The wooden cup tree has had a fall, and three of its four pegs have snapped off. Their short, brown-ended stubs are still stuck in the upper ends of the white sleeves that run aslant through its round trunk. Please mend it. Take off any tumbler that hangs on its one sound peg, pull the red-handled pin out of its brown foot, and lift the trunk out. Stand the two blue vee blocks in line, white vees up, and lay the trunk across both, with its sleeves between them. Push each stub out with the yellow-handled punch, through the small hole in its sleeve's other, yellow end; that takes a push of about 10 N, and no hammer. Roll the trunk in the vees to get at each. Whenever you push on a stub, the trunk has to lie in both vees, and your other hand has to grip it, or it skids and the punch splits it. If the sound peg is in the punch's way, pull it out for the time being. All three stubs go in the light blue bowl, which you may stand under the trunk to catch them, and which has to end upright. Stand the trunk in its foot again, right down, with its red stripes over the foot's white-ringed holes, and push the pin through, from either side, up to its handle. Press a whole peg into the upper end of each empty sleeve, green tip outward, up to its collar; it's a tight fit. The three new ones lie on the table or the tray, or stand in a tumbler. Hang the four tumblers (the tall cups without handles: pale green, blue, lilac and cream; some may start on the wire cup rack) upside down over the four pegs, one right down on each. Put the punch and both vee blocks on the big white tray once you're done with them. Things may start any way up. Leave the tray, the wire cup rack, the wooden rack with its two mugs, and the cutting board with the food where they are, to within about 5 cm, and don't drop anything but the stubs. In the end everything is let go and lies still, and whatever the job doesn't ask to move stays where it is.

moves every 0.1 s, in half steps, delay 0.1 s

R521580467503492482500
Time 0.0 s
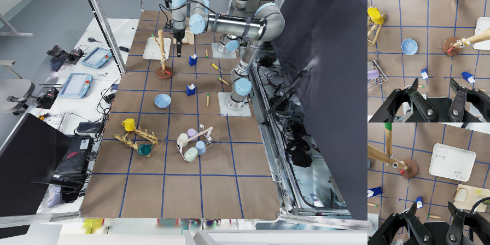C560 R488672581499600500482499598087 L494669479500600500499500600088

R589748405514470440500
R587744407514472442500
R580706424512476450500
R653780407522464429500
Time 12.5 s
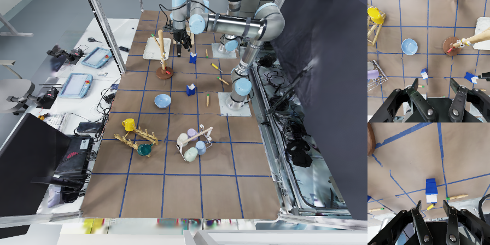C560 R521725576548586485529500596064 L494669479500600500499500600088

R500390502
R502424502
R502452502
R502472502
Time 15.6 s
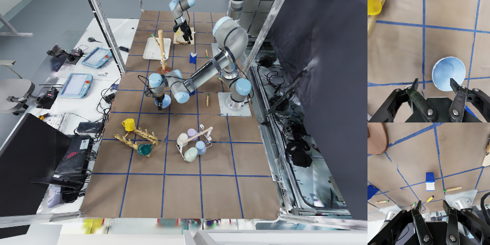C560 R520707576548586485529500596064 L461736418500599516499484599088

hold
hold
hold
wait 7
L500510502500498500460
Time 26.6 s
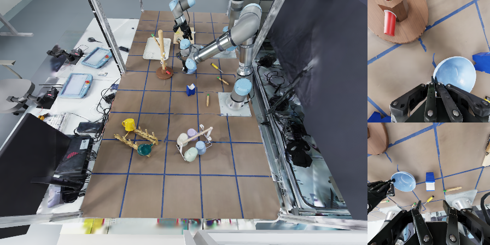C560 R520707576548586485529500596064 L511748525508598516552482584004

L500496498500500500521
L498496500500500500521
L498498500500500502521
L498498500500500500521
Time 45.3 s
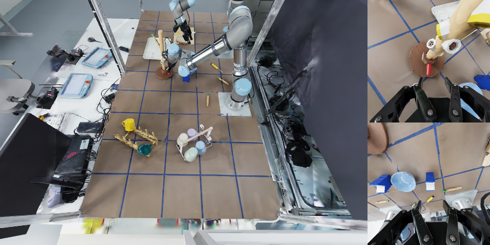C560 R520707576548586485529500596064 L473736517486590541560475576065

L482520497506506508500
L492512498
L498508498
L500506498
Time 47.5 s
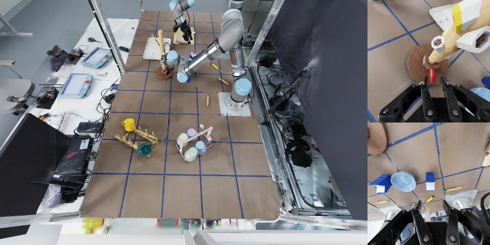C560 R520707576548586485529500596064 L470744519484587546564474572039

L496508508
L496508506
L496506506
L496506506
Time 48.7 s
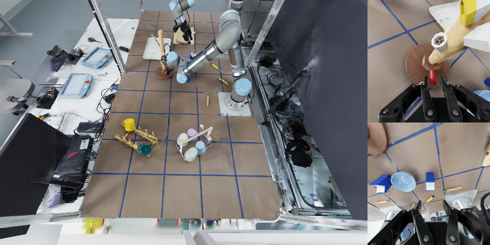C560 R520707576548586485529500596064 L469747521484587546564474572039

L496504504
L496502504
L498500502500500502462
L498500502500500502462
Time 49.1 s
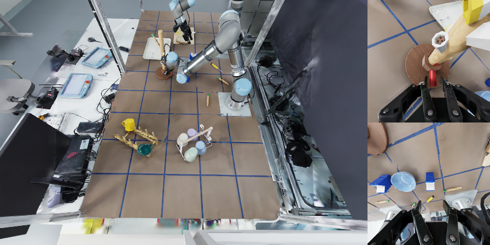C560 R520707576548586485529500596064 L469747521484587546564474572039

L498500502500500502462
hold
L500500502500500500475
L502500502500500500481
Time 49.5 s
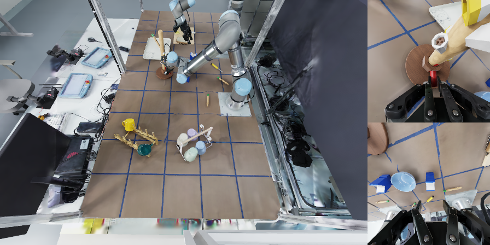C560 R520707576548586485529500596064 L469747521483587546564474572019

L502500500500500500481
L502500500500500500481
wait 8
L510500492
L520500485
L527500477
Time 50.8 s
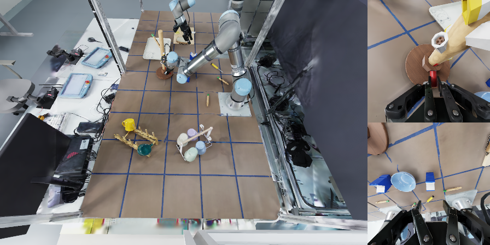C560 R520707576548586485529500596064 L469748521483587546564474572019

L529498471
L531498469
L531498469
L529498471
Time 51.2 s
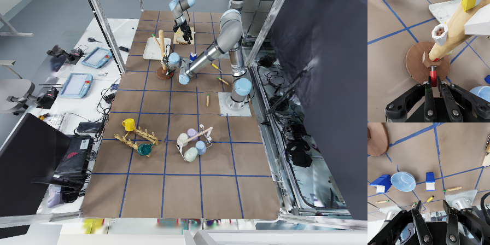C560 R520707576548586485529500596064 L473748518483587546564474572019

L525496473
L523496475
L521496477
L519496479
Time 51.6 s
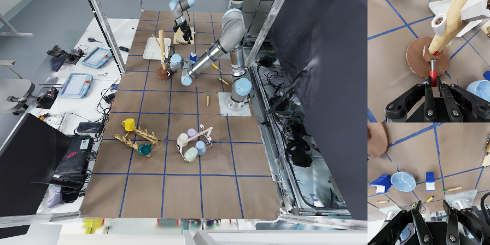C560 R520707576548586485529500596064 L476748515483587546564474572019

L517496481
L515496482
L512496484
L510496486
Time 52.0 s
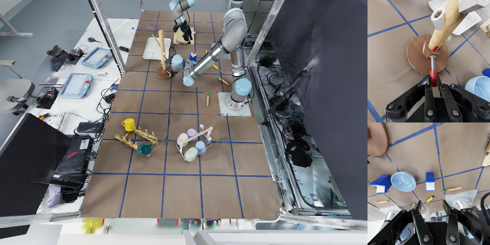C560 R520707576548586485529500596064 L479748513483587546564474572019

L510496488
L508496488
L508496490
L506496490
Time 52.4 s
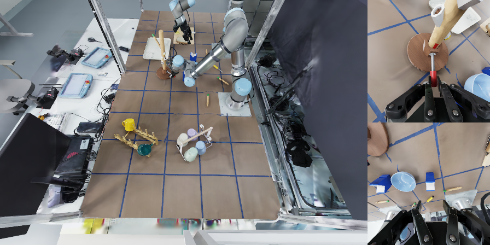C560 R520707576548586485529500596064 L480748512483587546564474572019

L506498490
L506498490
L504498492
L504496492
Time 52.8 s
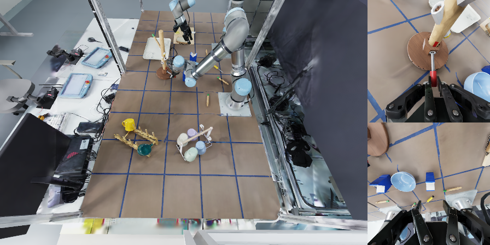C560 R520707576548586485529500596064 L481748511483587546564474572019

L504496492
L504496492
L504496492
L504496492
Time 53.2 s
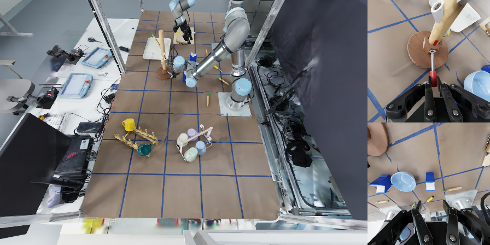C560 R520707576548586485529500596064 L482748510483587546564474572019

L504496492
L504496492
L504496492
L502496494
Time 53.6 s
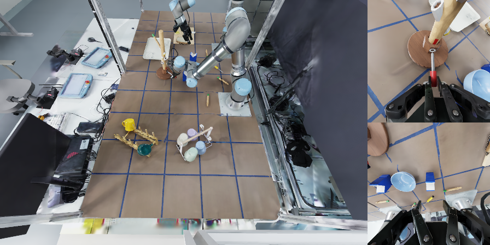C560 R520707576548586485529500596064 L483748510483587546564474572019

L500496496
L500496496
L498496498
L498498498
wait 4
L489492472490494500490
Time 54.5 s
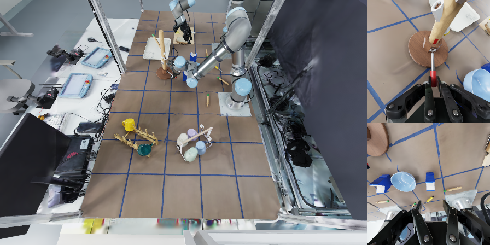C560 R520707576548586485529500596064 L483748509483587546564474572019

L465468411470484505490
L445440350450472508490
L443428334446468510490
L456438365458474507490
L471456409472482505490
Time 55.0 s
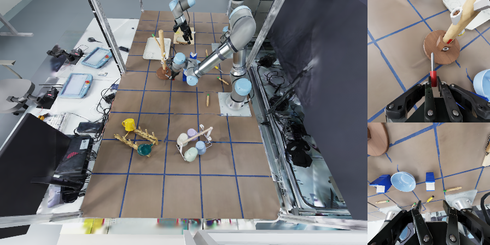C560 R520707576548586485529500596064 L479744498478592533559486579019

L484474448484490502490
L493486474492496500490
L496494488
L498496494
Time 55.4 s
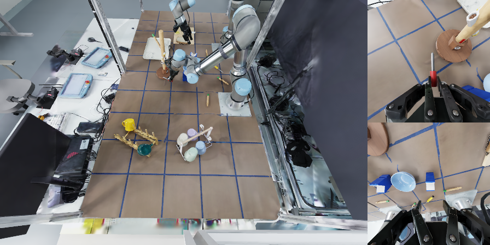C560 R520707576548586485529500596064 L475738487474595520554496584019

hold
hold
hold
hold
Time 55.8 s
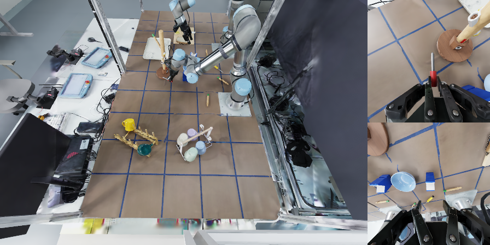C560 R520707576548586485529500596064 L475738486475595519553497584019

hold
L498528496498498502490
L493576482494496502490
L493600476492494502490
L497590478494494500490
L500564484
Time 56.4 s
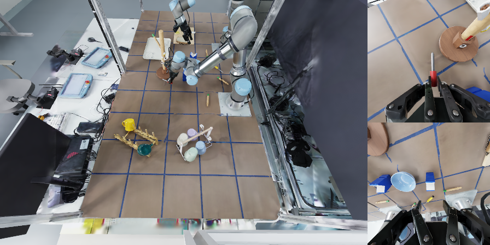C560 R520707576548586485529500596064 L474744485473595518553499585019

L502538490
L502522494
L502512496
L502506498
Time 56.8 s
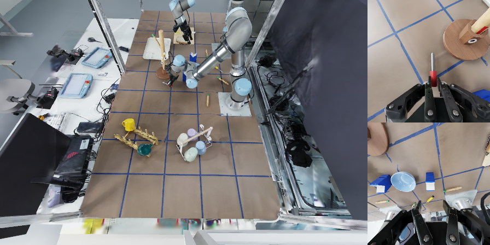C560 R520707576548586485529500596064 L474750483473595516551500586019

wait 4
L500500502
L500502502
L498504502
L498504500
L498506500
L500508500
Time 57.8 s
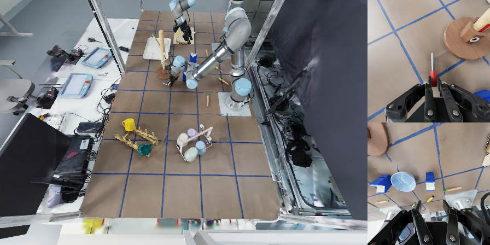C560 R520707576548586485529500596064 L474751483474595516551500586019

L500508500
L500510502
L500510502
L500510502
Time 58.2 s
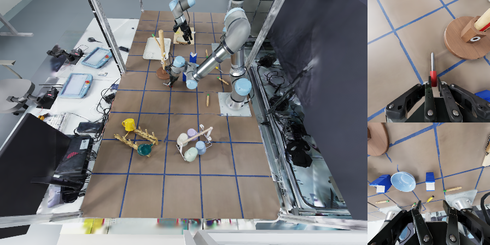C560 R520707576548586485529500596064 L474752483474595516551500586019

L500510502
L500510500
L500508500
L500508500
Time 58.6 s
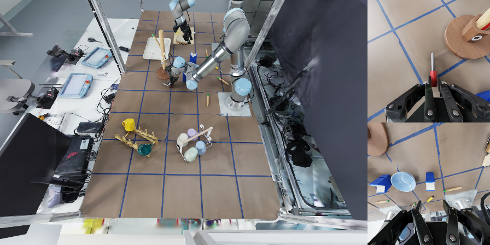C560 R520707576548586485529500596064 L474753483473595516551500586019

L500508500
L498510502
L498510502
L498510502
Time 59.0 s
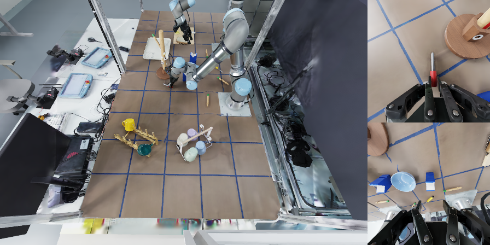C560 R520707576548586485529500596064 L474754483474595516551500586019

L500510502
L500508500
L500508500
L500508500
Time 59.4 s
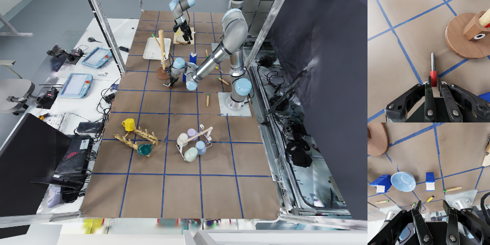C560 R520707576548586485529500596064 L474755483473595516551500586019

L500510500
L500500500
L500500500
L500496500
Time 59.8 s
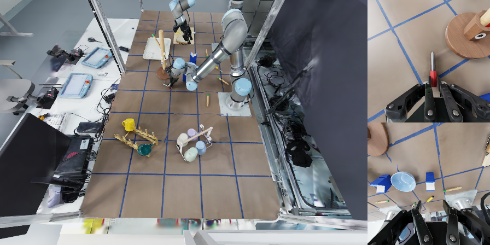C560 R520707576548586485529500596064 L474755483473595516551500586019

hold
L500498500500500500520
L500498500500500500520
L498498500500500500520
L498498500500500500520
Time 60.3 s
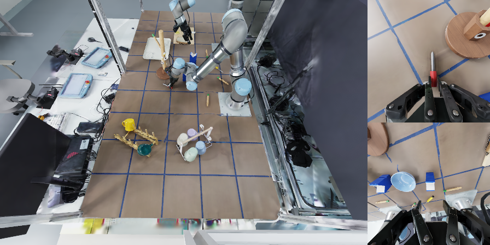C560 R520707576548586485529500596064 L474755483474595516551500586022

L498498500500500500513
hold
hold
hold
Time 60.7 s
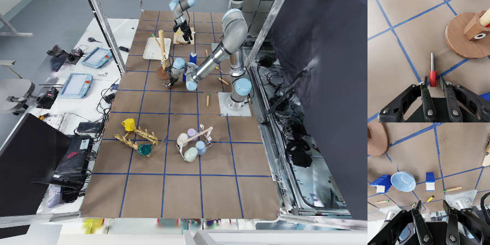C560 R520707576548586485529500596064 L474755483474595516551500586039

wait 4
L508476496
L514452494
L516410492
L518376491
L514352494
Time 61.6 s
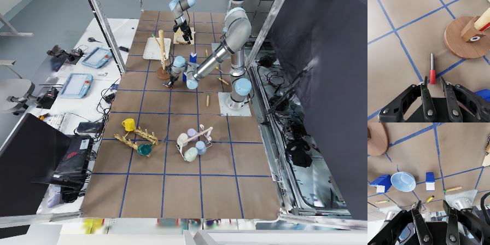C560 R520707576548586485529500596064 L475750482474595516551500586039

L508336496
L504352498
L504370500
L502410500
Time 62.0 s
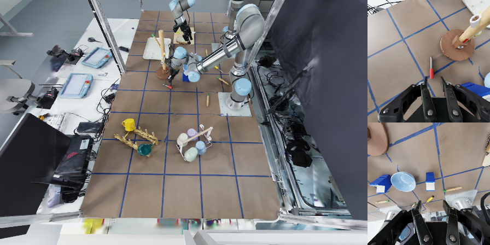C560 R520707576548586485529500596064 L476732482474595516551500586039

L502442500
L500468500
L500484500
L500494500
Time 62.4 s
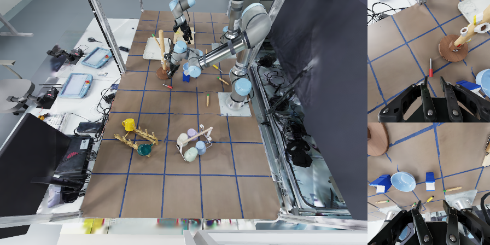C560 R520707576548586485529500596064 L476723482474595516551500586039

hold
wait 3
L496496502
L488480508
L474458517498502498500
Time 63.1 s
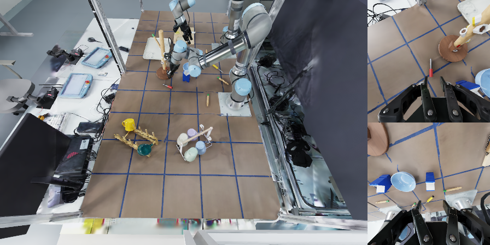C560 R520707576548586485529500596064 L476722482474595516551500586039

L463428527498502494500
L451398539498504492500
L448368552496504490500
L448338564496506488500
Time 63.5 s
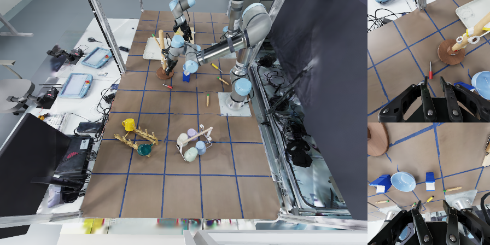C560 R520707576548586485529500596064 L472714484475596515552500586039

L456312573494506486500
L470292579494508486500
L490276582492508484500
L513270584492508484500
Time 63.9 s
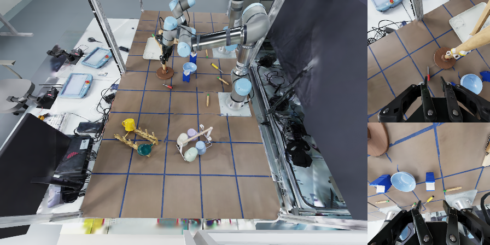C560 R520707576548586485529500596064 L466692492481597514554499584039

L534268581492508486500
L552276574492508486500
L568290566492508488500
L576310556492506488500
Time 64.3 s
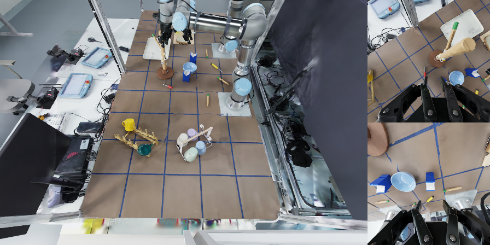C560 R520707576548586485529500596064 L468664502487598511557498582039

L577338544492506490500
L569370534494504492500
L555406522496504494500
L536442515
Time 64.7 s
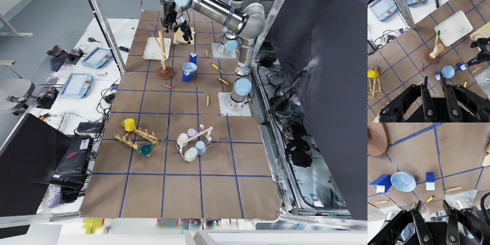C560 R520707576548586485529500596064 L477643508491599508559499581039

L520468509
L510486506
L504494504
hold
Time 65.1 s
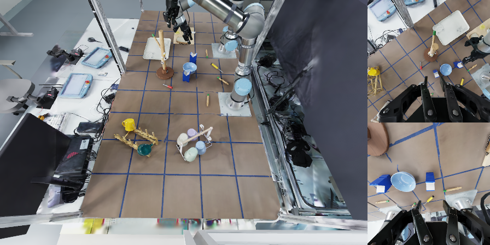C560 R520707576548586485529500596064 L481638509492599508560498580039

hold
hold
hold
hold
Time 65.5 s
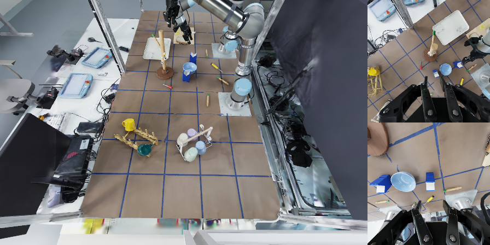C560 R520707576548586485529500596064 L481638509492599508560498580039

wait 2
L490504506
L463516527496502496500
L428532558494504494500
L399556587492506492500
L383576610490508490500
L387588613490508490500
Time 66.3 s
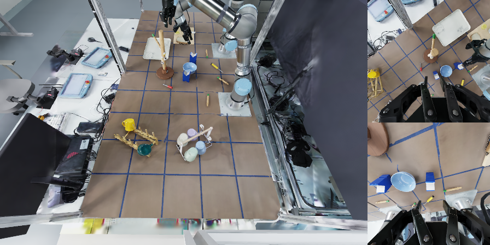C560 R520707576548586485529500596064 L473641515495600506561499579039

L411580597490508492500
L440560568494506494500
L465538541496504496500
L483520523
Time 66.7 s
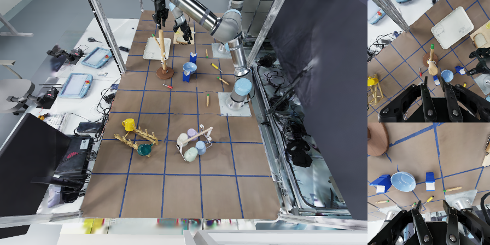C560 R520707576548586485529500596064 L462650527498600502563500577039

L492510510
L496504504
hold
hold
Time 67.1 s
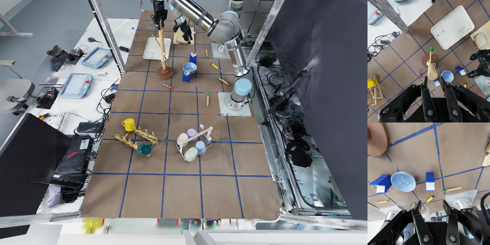C560 R520707576548586485529500596064 L460652529499600501564500577039

hold
hold
hold
L500508502500500500526
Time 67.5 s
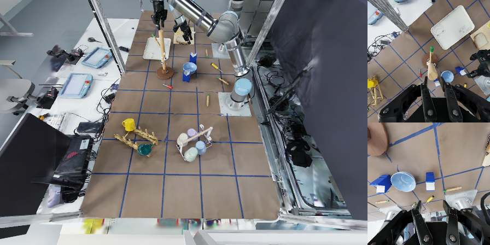C560 R520707576548586485529500596064 L460652529499600501564500577039

L498518506500502500526
L496526508500504500526
L498522508500504500526
L498522506500502500513
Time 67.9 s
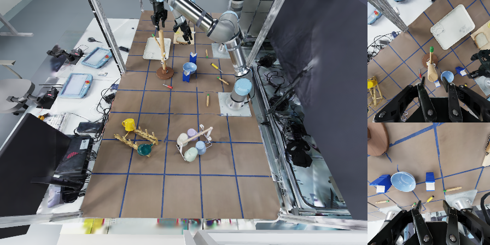C560 R520707576548586485529500596064 L460654529499600501564500577058

L500522504
L500524502
L500522502
L500522500
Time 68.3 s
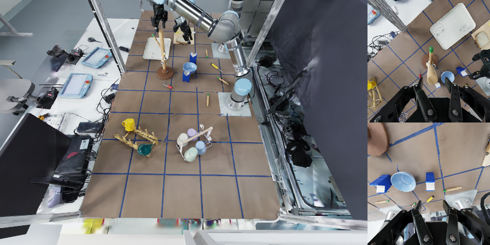C560 R520707576548586485529500596064 L460657530500600501565500576065

L500520500
L500518500
L500516500
L500514500
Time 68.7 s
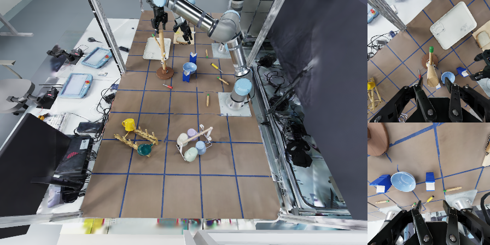C560 R520707576548586485529500596064 L460660530500600501565500576065

L500512500
L500510500
L500508500
L502508500
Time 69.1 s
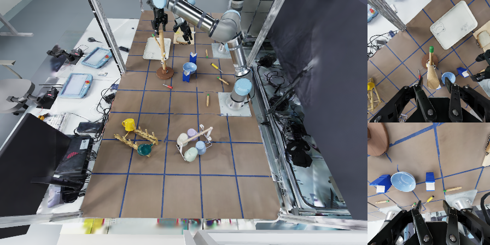C560 R520707576548586485529500596064 L459662530500600501565500576065

L502506500
L502506500
L500506500
L500506500
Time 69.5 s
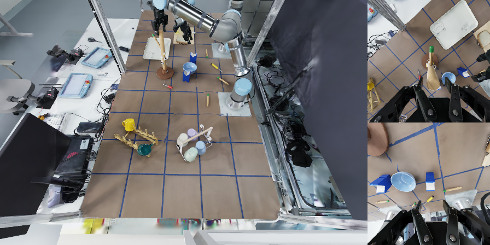C560 R520707576548586485529500596064 L460663530500600501565500576065

L500506500
L500506500
L500506500
L502506500
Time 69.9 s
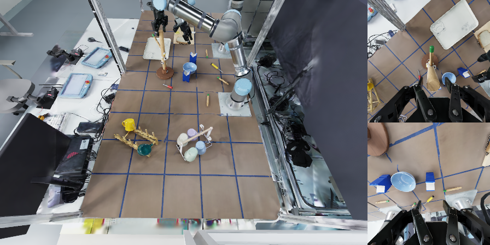C560 R520707576548586485529500596064 L459664530500600501565500576065

L502506500
L502504500
L500504500
L500502500500500500460
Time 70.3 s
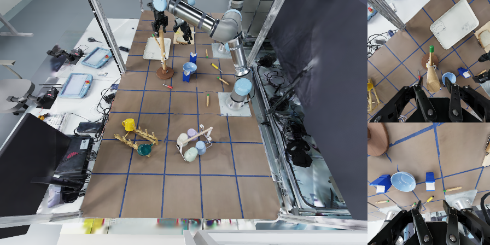C560 R520707576548586485529500596064 L460665530500600501565500576065

L500500500500500500460
L500498500500500500460
hold
L500498500500500500460
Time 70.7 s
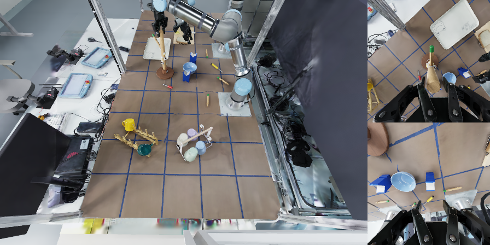C560 R520707576548586485529500596064 L460665530500600501565500576044

L500500500500500500463
L500500502500500500466
L500500502500500500466
L500500502500500500466
